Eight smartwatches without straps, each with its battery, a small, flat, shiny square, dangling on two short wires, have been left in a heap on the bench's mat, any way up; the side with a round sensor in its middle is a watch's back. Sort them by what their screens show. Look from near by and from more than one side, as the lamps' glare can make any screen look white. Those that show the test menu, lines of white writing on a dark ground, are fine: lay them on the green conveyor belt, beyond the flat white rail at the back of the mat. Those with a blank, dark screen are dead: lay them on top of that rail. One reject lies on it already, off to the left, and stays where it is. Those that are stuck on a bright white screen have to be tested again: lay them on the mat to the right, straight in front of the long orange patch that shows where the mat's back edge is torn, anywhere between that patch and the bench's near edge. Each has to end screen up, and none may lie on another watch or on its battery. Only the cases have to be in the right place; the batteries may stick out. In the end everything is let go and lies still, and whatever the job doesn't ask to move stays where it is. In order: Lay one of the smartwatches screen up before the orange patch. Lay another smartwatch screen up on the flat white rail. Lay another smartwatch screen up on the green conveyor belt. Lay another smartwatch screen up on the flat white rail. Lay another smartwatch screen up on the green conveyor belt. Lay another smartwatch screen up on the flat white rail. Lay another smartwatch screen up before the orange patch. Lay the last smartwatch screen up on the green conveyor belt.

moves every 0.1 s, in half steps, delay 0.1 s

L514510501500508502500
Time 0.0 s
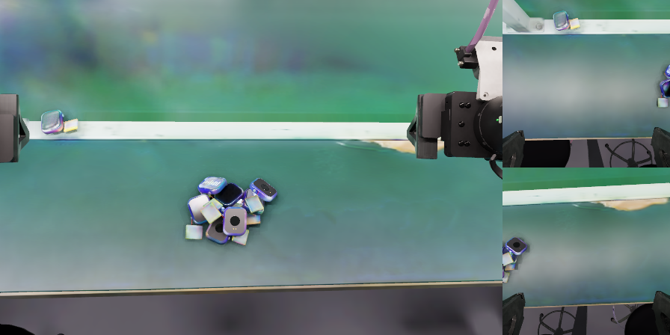C560 R567606325496587550600502503090 L430605316500589546600498504090

L526520502500516506500
L560546500499538514500
L586560499501556522500
L610576501502572528500
L620582507504580532500
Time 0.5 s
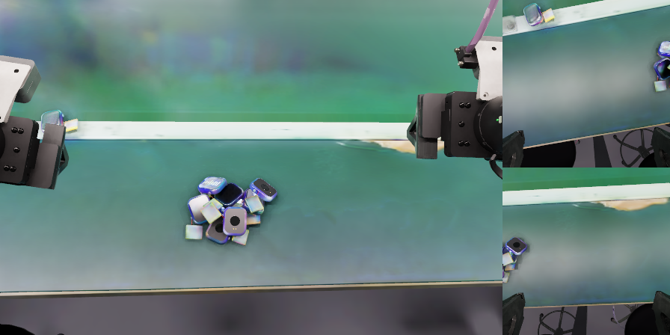C560 R567606325496587550600502503090 L441615315505591541598502482090

L621588514506584534494
L623590518508586535494
L623590522510586535491
L627594526508588535494
L629596526508588533492
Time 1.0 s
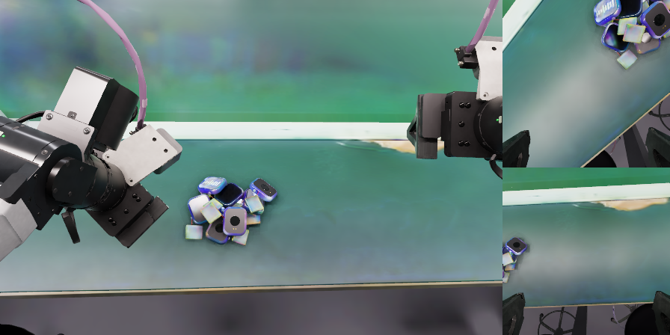C560 R567606325496587550600502503090 L468637313510594533568518429080

L631596526508590531495
L623588522506584528495
L617582519506580526500
L589558518507562518500
L569530520509548513500
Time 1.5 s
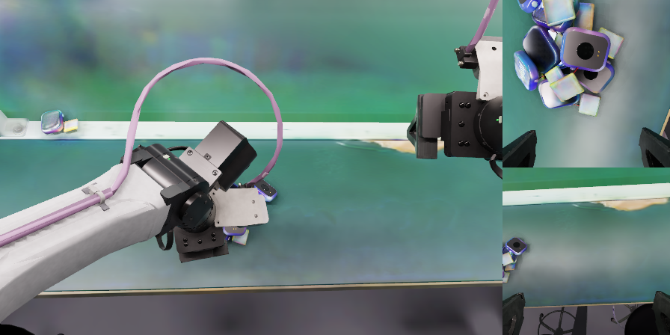C560 R567606325496587550600502503090 L492659314507597524515523404073

L543500523510528505500
L525490520508516500500
L513490513506508500500
L507492508
L506494506
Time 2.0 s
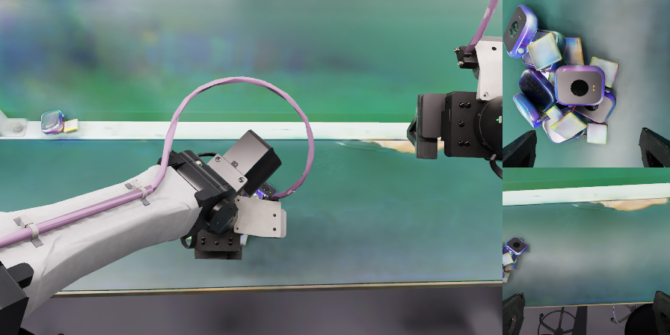C560 R567606325496587550600502503090 L498661316509596526499527404072

L506494504
L506494504
L504498500
L500500498
L498502496
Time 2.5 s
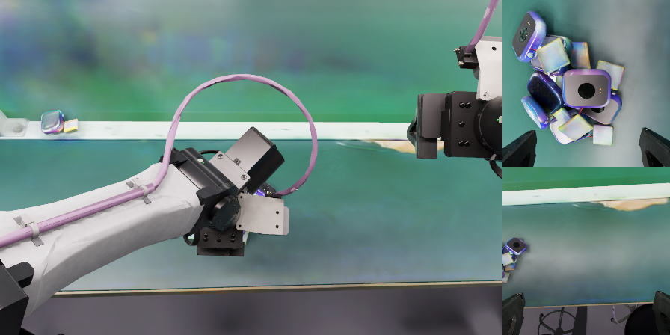C560 R567606325496587550600502503090 L499660318509596528498528404072

L496502498
L496502498
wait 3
L504510504
L508520506502502500500
L513536515
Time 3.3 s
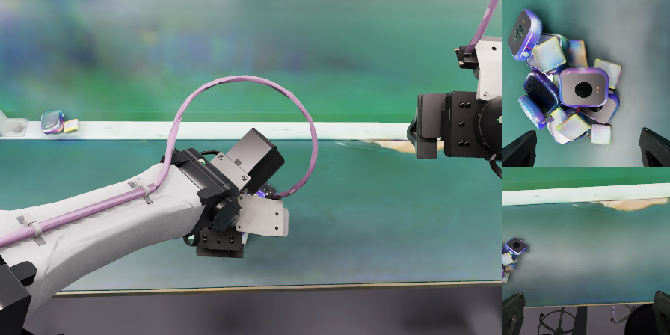C560 R567606325496587550600502503090 L499661317508596527498527404072

L519546521506504498500
L517548521506504498500
L513546519506504496500
L509540517504502496500
L507538516
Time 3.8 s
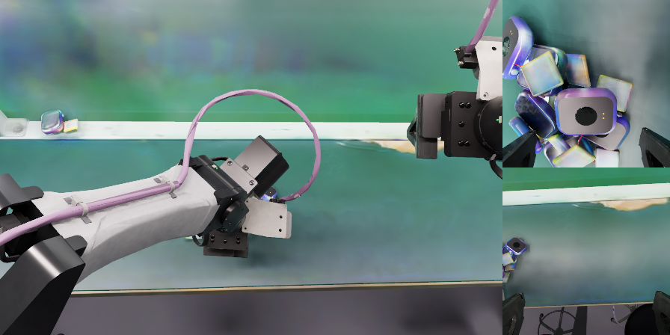C560 R567606325496587550600502503090 L502669320508596528496528404072

L505532514
L503526510
L500518506
L498512502
L496510500
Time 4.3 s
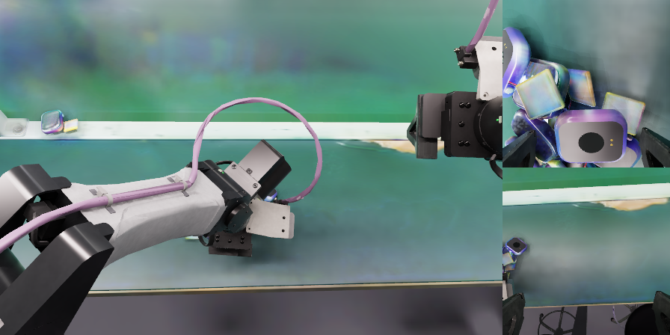C560 R567606325496587550600502503090 L504673322509595529495529405072

L494510498
L494510498
L494512498
L494510498
L496506500
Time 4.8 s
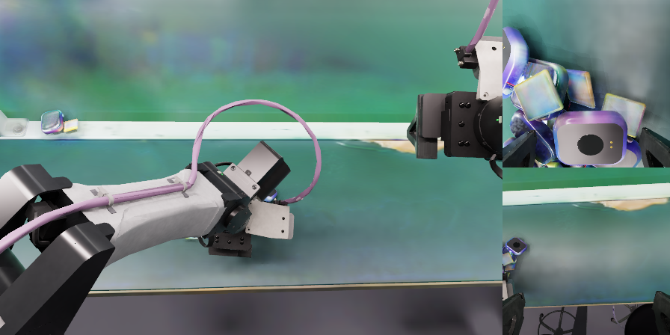C560 R567606325496587550600502503090 L503674322509595529495530405072

hold
hold
hold
hold
hold
L498502500500500502470
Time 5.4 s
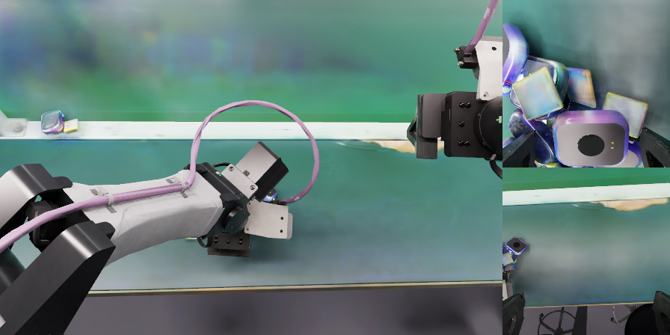C560 R567606325496587550600502503090 L503674322509595530495530405072

L498502500500500502470
L498500500500500500484
L500500500500500500493
L500500498500500500493
L500500500500500500493
L498490498
L498482496
L498452494
L497424492
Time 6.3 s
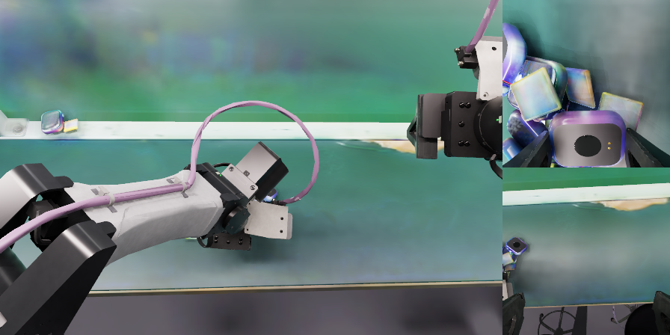C560 R567606325496587550600502503090 L503674322509595529495530405050

L500408494
L508400502506500494490
L508424502504500496490
L504452498
L502468496
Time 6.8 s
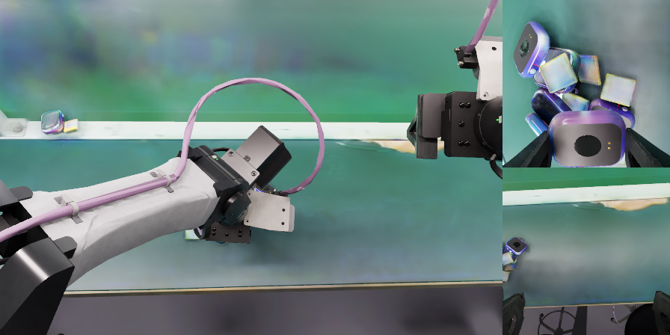C560 R567606325496587550600502503090 L502664321508596528495529404050

L504470500
L508470504504500494490
L510470507506500494490
L510474507506500494490
L506486504
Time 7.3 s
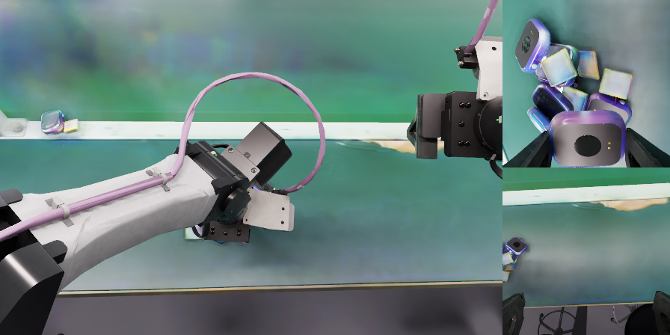C560 R567606325496587550600502503090 L502662321508596528495528404050

L502496502
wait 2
R488506503498500508500 L500496506499498490490
R476510506495498518500 L497488512497498480490
R445524517487496541495 L496470526493496451490
R416536525482496563495 L492456538489496427490
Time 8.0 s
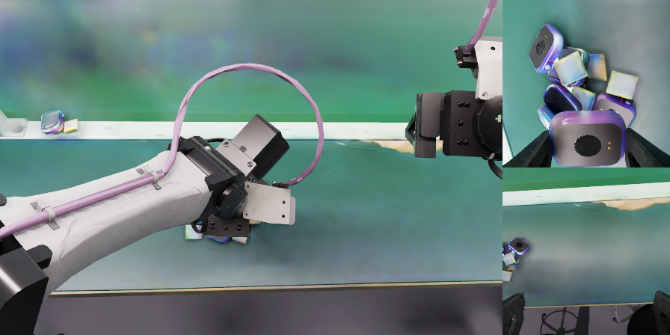C560 R566607326493587549600506503089 L502659323513595529499529404050

R386546531475494585491 L495444546484498405490
R364548532472492598494 L509434547485504391490
R350546535471492608491 L521428543485508383490
R345538536473492615493 L527420542488510377490
R349528539475494613490 L530412540490510377490
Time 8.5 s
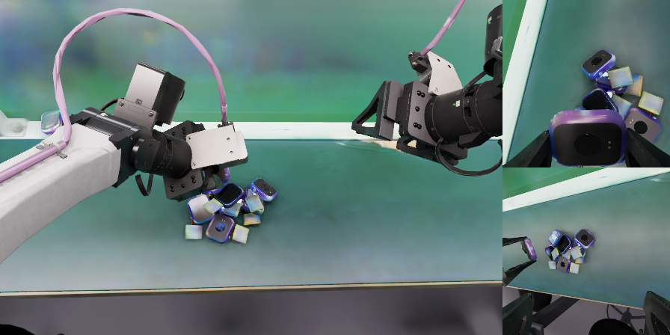C560 R546619332450580533585553499075 L494649335559576527525514404050

R353518541477494613494 L528414538490512379490
R367508542481494605491 L522426531489512389490
R381502541484494597493 L516430527492512401490
R403490538489494583493 L511430521497512418490
R420482533494494572500 L507430518502512430490
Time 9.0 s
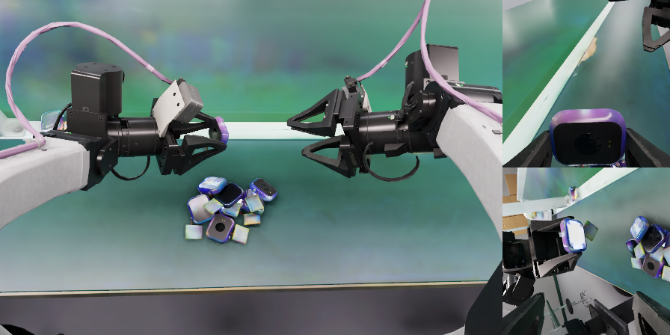C560 R521630337412542522540590485061 L495639344592527527531487406050

R438474530496494560500 L501440510505510446490
R448472525499494550500 L498454502506508460490
R454472523501492542500 L496470494505508476490
R457474519504492538500 L497482490507506486490
R453474515504492530500 L497496490504506494490
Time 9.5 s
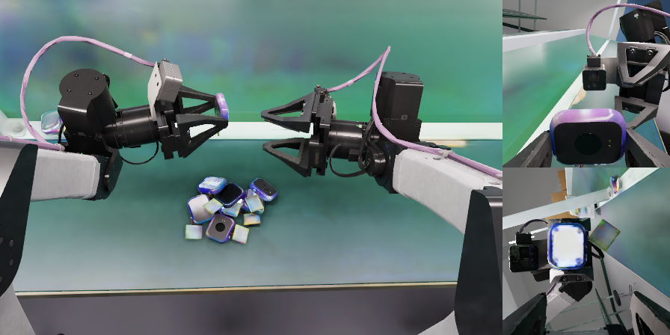C560 R510633342403514521509597476058 L496630348597500525525478406050

R447472511506492526500 L497508492
R441468506509494519500 L496516494
R441472506509498513500 L496518496
R449476509508500506500 L496518496
R457484513506502504500 L498514496
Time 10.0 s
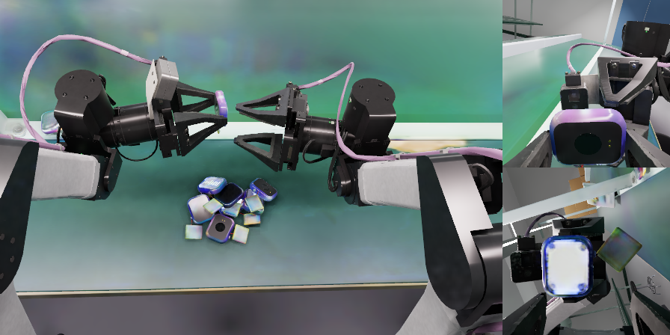C560 R499631343401502516498597476058 L496629347597498523522480405050

R469490516506504502500 L500508496
R477492517506504502500
R485492513506504502500
R491492513
R493492512
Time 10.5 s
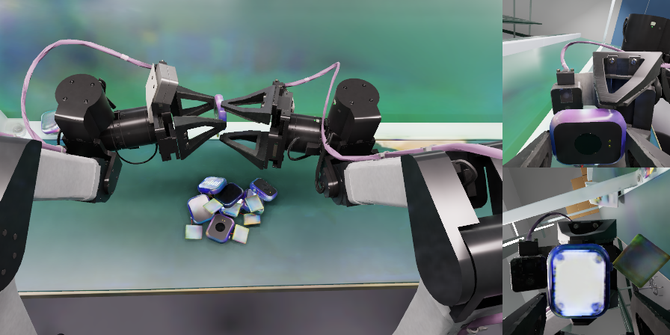C560 R494630344401501516497597476058 L496630347597498523522479405050

R493492510
R493494510504502500474
R493494510504502500474
R494496508504500500486
R496498504502500500493
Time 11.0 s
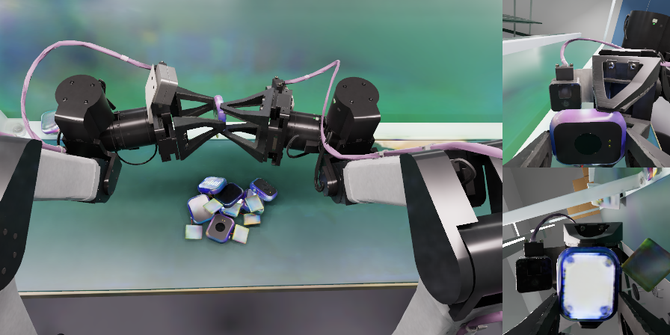C560 R494629345401500517496597478039 L495631347597498523522479405050

R496498504502502500493
R500498502502502500493
hold
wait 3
L500498500502500500519
L500498500502500500519
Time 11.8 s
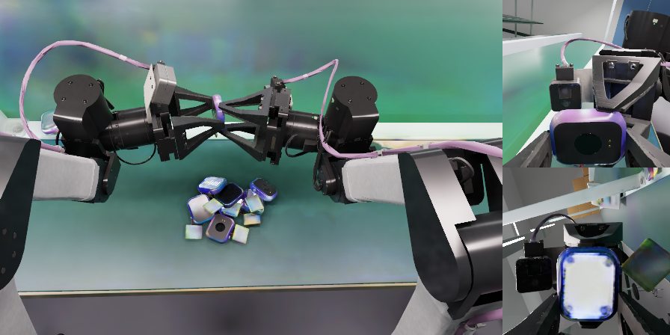C560 R493629345401500517496597478039 L495631347597498524523479405052

L500498500500500500513
hold
R508500493 L492498498
R514500493 L486498497
R535502490500496498490 L472500492
R549504487500496494490 L461502486500500502500
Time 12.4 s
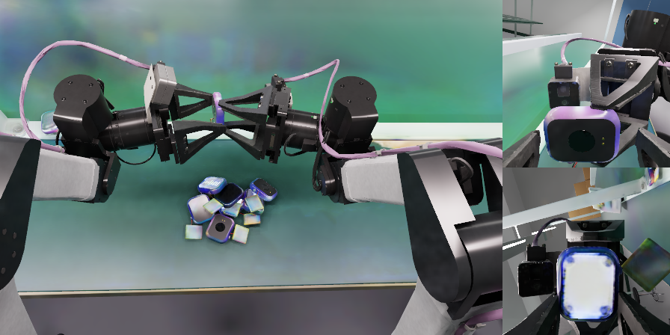C560 R494629346402500519496598479039 L495631347597498523522479405067

R563512486499498488490 L461506486498498508500
R567516480497498482504 L469504484495498516500
R564524476496496476500 L495508484490496525500
R562532476494496470490 L511518483486494535500
R567540480492496463490 L527538490477488549500
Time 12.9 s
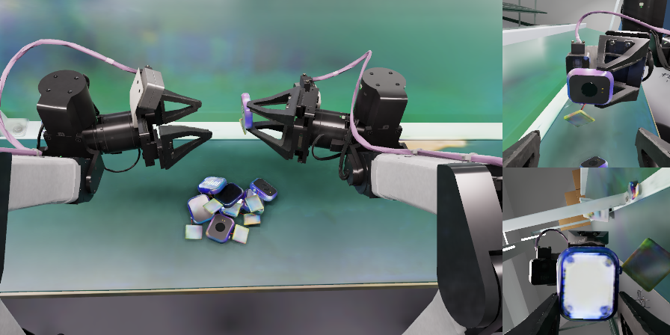C560 R505631347403509523505598482039 L490632345596506526527478406067

R576546475491498457504 L537554492468484560500
R598562470489500445500 L545572487459478576500
R617574463488504435490 L541584485454474587500
R641586461487506423490 L537590480450470597500
R653600457483506415504 L529592480449468603500
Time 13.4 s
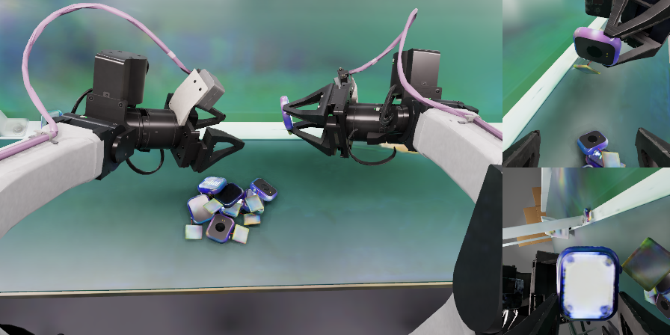C560 R524637351413538530535592485039 L502639344584546528543476413067

R659606458480506409500 L521600481447464607500
R663604460482508405490 L513614479443460609500
R668596466484510403490 L502610474443458609500
R676592473486512403504 L494596470447458605500
R676588477488512405500 L482574467454462595500
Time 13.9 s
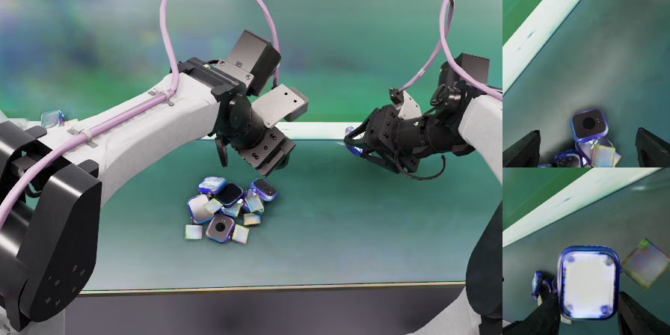C560 R556654349452581535579557478039 L518653344539590518564488425067

R676590481490514405490 L472558462459464586500
R650592479491512419490 L460540459466470568500
R627590484492512433504 L452524459473476552500
R587580487495508456500 L446510459480482539500
R557570494496506472490 L454500469486488527500
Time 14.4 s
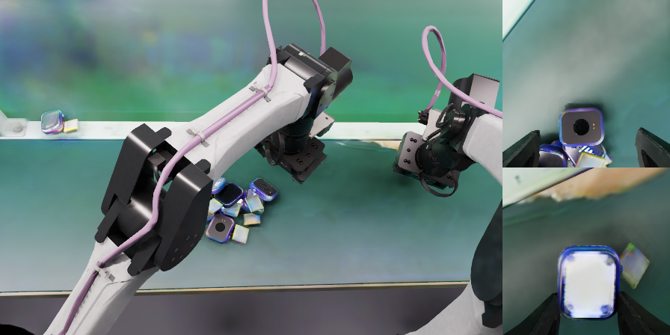C560 R584670348501594535595510471039 L522663343501600505576502435067

R530558494497504486490 L465500478491492517500
R517550491498504494504 L477502483493494514500
R507540486 L481502487493494510500
R503532484496504502490 L483502487493494510500
R501524484496504504490 L487504491496496508500
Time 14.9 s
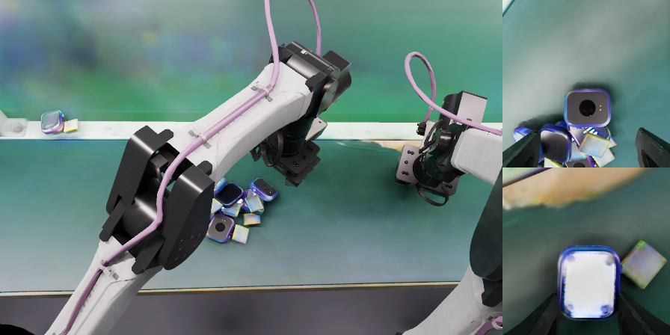C560 R590678349511593536596500471039 L519662341494600501578505437067

R499520482494504506504 L490504493498498506500
R497520478492502505500 L494504496
R498520476492502505490
R498520476492504505490
R495518478492504505504
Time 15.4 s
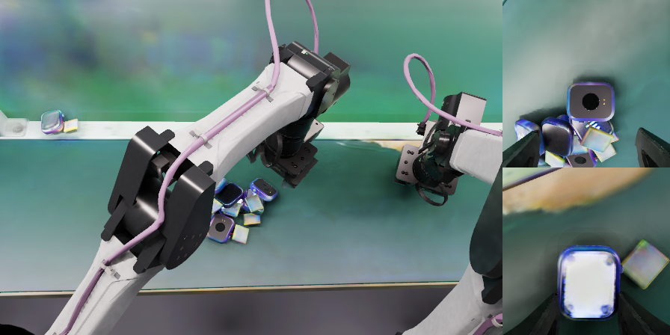C560 R590679350512592536596499470039 L518662340491600500578507438067

R495512484494502506500
R495508488496502504490
R495508488496502504490
R497508488496502504504
R497508488496502504500 L504496502
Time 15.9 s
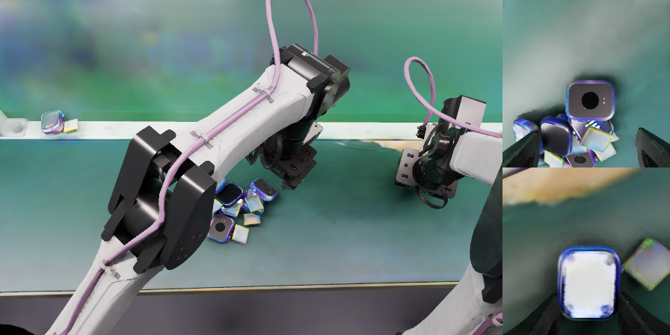C560 R590680349512593536595499470039 L517663340491600499578507438067

R497508490496502504490 L504496502
R497506492 L504496502
R497506492496500502504 L502496502
R499506490 L502496504
R499506492496500502490 L502496504
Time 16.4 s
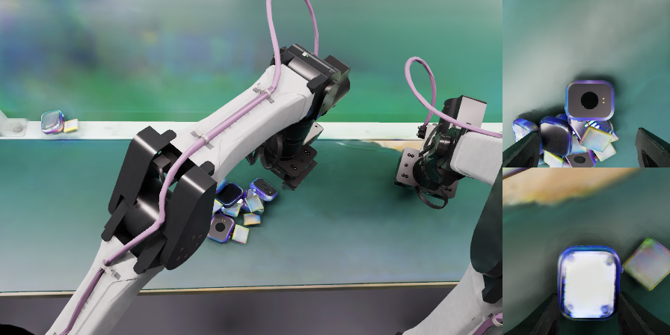C560 R590680349511593536595500470039 L517663339491600499578507438067

R499506492 L502496504
R499506492496500502504 L502496504
R499506492
R499506492496500500490
R497506492
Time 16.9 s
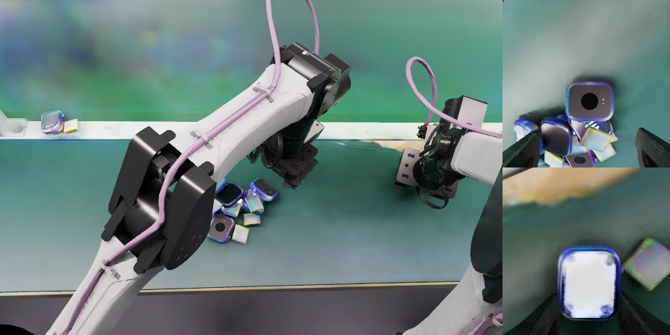C560 R590680349511593536595500470039 L518662340491600500578507438067

R497506492496500500504
R497506492
R497502492496500502515 L496514496
R497500492496500502515 L492524494496500500500
R500492500500500500510 L489542489496502500500
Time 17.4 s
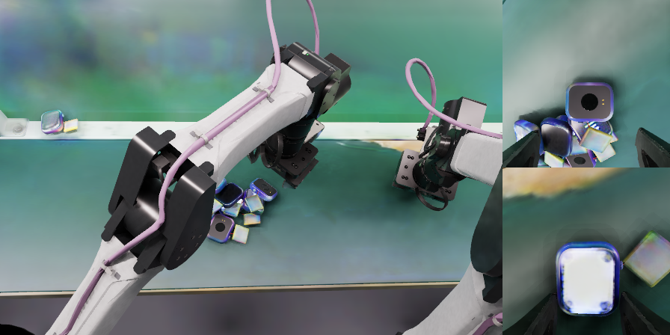C560 R590681347510594533595501469048 L518663340491600499578507438067

R501480514506498496500 L491544491498504498500
R501470514506496496500 L498536498500504494500
R499462512506496496500 L507516510507504488500
R493434512506494500500 L513508515509502487500
R489406515508492502500 L509508513509500489500
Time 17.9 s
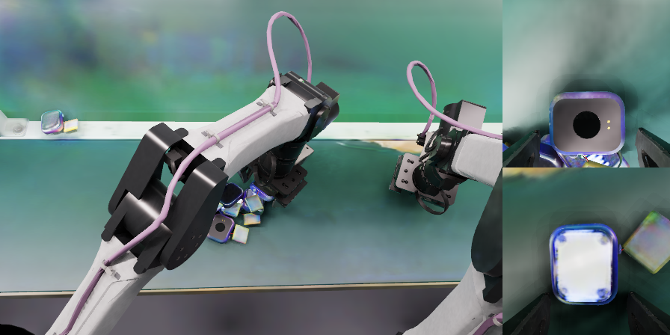C560 R589682344509595530595501468053 L515676337486599495577507436067

R468368530513486513500 L507500512507500490500
R453340549523480521500 L507494514507500490500
R416338557526468540500 L507488512506500492500
R385352549525458556500 L505488510506500492500
R359388541522450567500 L505488508504500492500
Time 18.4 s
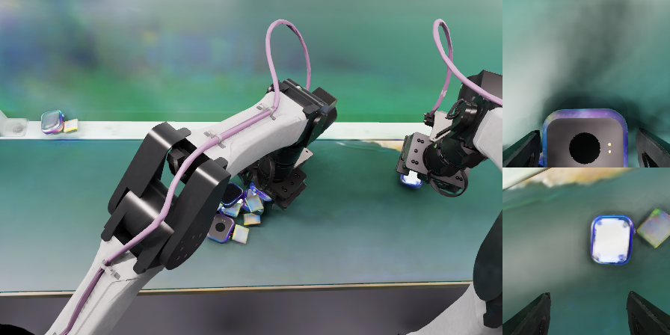C560 R582665345493595529595515473053 L515678337488599496576506436067

R341414538521444575500 L505488508504498492500
R362440535522450565500 L505488508504498492500
R390458535521460551500 L505488508504498492500
R432458532524474532500 L503488508504498494500
R460452538527482518500 L502488506
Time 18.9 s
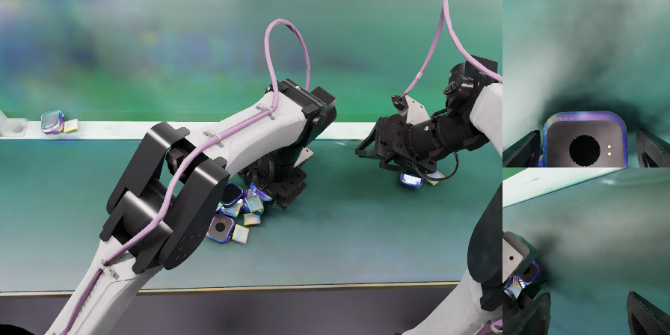C560 R559658347451584523585552493053 L516678338490599497577506436067

R478452539528486508500 L502488502
R486456537526488504500 L500488498
R488460537524490500500 L498490498
R490460537524490500500 L498494498
R492466534522492499500 L496498496
